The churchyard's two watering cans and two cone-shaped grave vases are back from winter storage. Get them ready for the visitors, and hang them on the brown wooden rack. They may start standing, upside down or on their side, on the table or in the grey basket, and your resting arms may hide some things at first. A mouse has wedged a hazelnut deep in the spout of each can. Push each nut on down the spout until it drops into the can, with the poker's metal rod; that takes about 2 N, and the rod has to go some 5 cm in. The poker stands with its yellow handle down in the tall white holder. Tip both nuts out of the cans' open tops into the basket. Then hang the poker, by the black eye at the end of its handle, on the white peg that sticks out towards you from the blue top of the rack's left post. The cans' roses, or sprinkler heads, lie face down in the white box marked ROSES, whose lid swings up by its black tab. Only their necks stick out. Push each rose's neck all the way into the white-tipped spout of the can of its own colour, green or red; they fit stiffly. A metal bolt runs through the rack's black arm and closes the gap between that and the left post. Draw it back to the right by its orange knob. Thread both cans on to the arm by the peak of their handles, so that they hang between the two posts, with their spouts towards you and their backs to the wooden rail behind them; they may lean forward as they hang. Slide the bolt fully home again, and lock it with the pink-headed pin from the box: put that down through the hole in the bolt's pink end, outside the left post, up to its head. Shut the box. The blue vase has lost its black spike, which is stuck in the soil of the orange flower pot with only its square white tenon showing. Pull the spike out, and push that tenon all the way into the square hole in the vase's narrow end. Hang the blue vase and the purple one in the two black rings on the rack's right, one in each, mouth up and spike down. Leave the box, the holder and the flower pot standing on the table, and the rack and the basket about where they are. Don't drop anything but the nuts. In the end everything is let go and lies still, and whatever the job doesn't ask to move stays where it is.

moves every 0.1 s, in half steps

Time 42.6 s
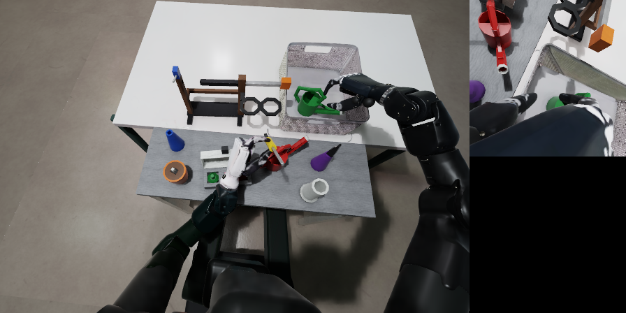C568 R571631349447584511475472593028e612609264 L523625308593478528464432564017e450671238

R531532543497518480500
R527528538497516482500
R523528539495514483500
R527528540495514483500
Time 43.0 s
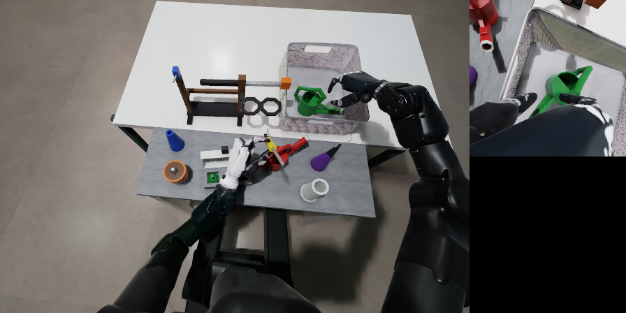C568 R578638357459590514483478596028e607608268 L523626308593479528465432564017e449671239

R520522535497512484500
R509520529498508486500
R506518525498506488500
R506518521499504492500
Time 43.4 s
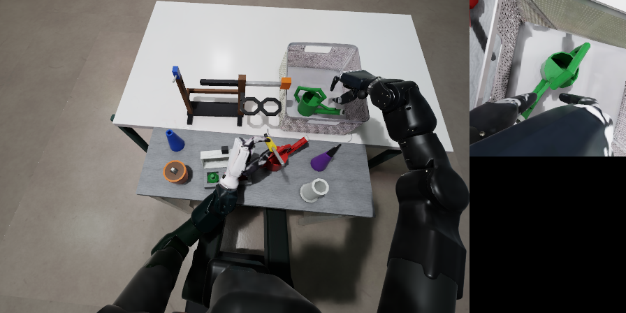C568 R583642362468594515491481598028e601607272 L523625308593479529465432564017e449671239

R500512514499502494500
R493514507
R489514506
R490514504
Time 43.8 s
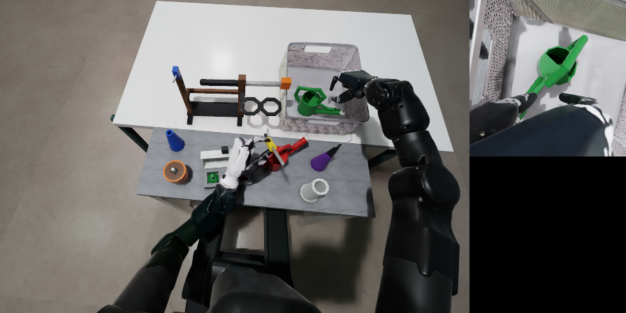C568 R583645364470594515493482598028e598607273 L523625308593479529465432564017e449671239

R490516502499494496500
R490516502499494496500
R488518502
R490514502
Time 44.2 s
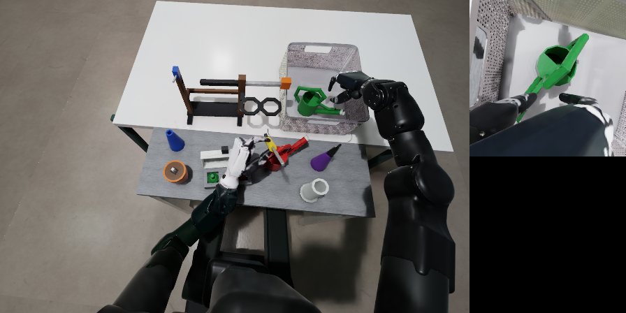C568 R583647365471595515493482598028e596608274 L523625308593479529465432564017e449671239

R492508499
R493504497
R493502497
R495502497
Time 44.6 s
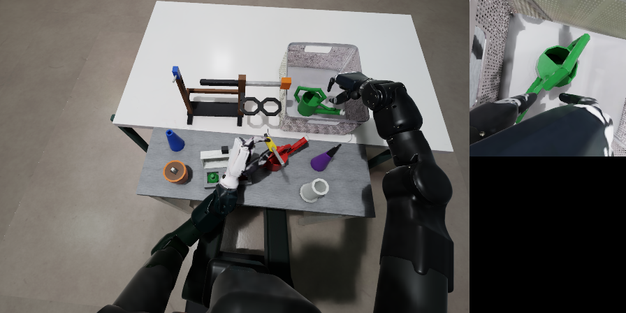C568 R582647365471595515493482598028e596608275 L523625308593479529465432564017e449671239

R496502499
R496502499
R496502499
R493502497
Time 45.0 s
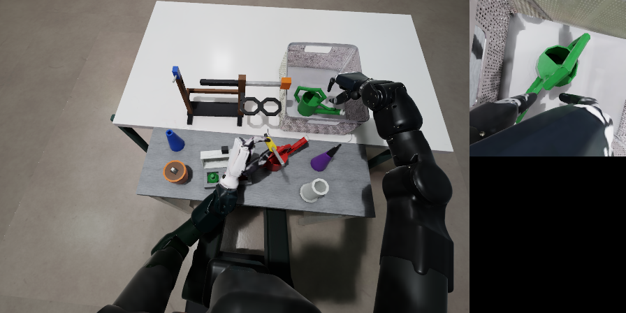C568 R582648365471595515493482598028e596608275 L523625308593479529465432564017e449671239

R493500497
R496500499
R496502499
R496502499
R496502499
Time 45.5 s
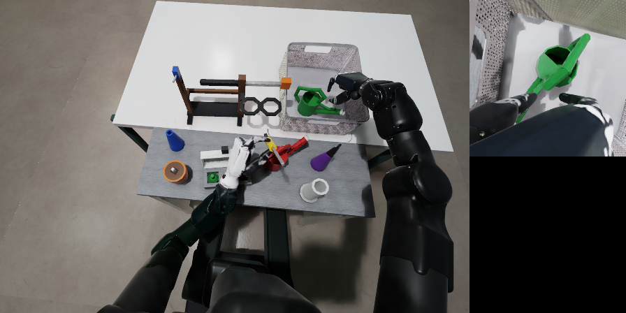C568 R582648365471595515493482598028e596608275 L523625308593479529465432564017e449671239

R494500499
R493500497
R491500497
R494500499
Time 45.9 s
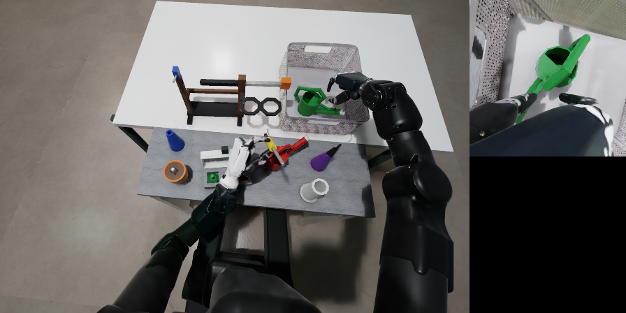C568 R582648365471595515492482598028e596608275 L523625308593479529465432564017e449671239

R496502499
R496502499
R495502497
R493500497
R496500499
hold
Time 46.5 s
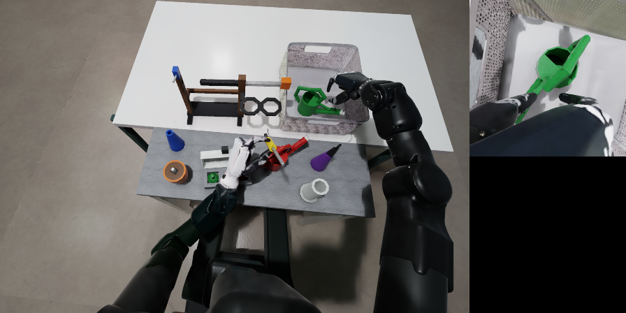C568 R582648365471595515492482598028e596608275 L523625308593479529465432564017e449671239

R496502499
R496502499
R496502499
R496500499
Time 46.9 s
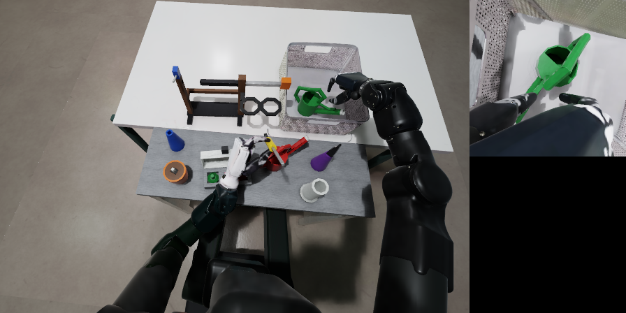C568 R582648365471595515493482598028e596608275 L523625308593479529465432564017e449671239

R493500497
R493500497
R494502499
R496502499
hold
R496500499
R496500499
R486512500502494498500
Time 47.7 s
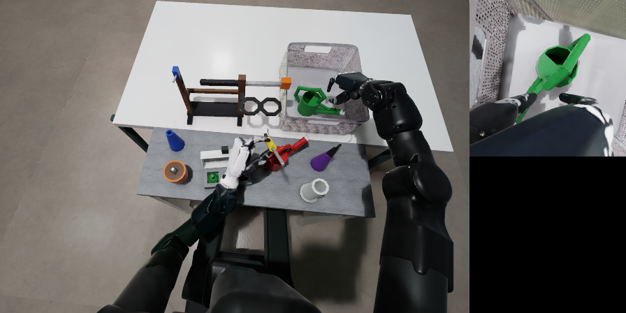C568 R582648365471595515493482598028e595608275 L523625308593479529465432564017e449671239

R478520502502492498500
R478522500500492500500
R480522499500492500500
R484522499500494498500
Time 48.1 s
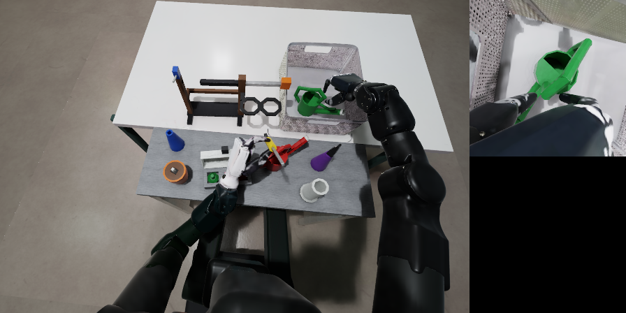C568 R580651366471595516491481598028e594610275 L523625308593479529465432564017e449671239

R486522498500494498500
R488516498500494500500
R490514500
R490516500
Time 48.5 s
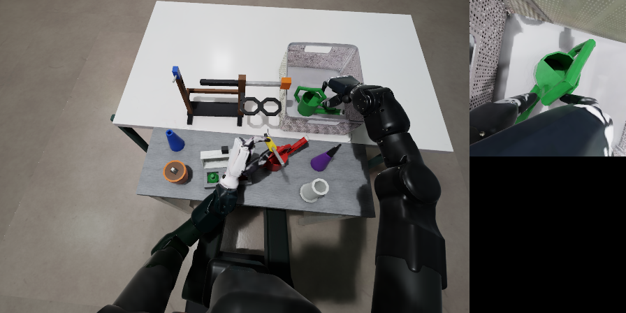C568 R579653366471595516491481598028e593611275 L523625308593479529465432564017e449671239

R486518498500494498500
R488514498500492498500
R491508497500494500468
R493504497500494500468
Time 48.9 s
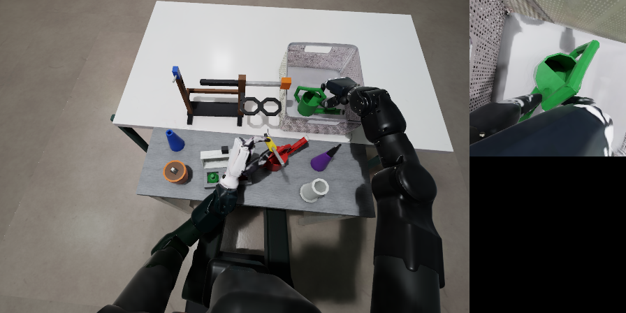C568 R578655366472595515490481598012e592612276 L523625308593479529465432564017e449671239

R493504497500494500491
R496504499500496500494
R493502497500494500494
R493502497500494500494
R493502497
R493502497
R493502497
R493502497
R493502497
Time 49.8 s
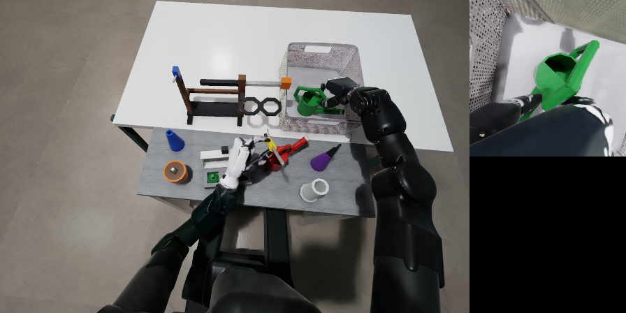C568 R578655366471595515490481598013e592612276 L523625308593479529465432564017e449671239

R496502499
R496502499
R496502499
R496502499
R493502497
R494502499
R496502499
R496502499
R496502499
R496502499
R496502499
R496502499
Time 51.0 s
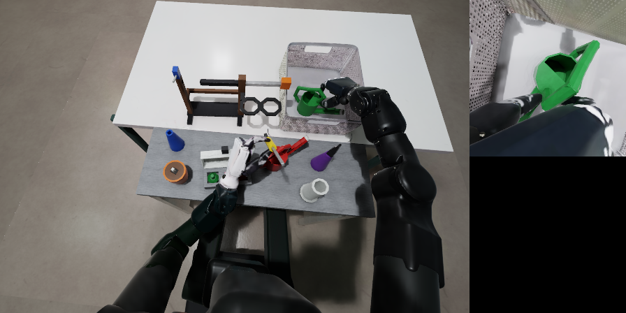C568 R578655366471595515489481598013e592612276 L523625308593479529465432564017e449671239

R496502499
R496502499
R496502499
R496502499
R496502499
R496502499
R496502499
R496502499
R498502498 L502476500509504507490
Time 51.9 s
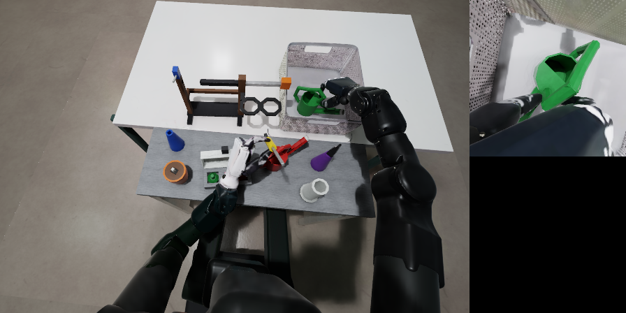C568 R578655366471595515489481598013e592612276 L523625308593479529465432564017e449671239

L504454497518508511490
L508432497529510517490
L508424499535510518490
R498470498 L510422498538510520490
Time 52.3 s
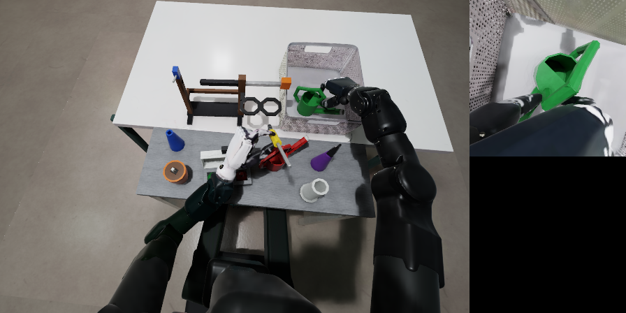C568 R577655366471595515488481598013e593612275 L524615308597485519477419553017e444665250

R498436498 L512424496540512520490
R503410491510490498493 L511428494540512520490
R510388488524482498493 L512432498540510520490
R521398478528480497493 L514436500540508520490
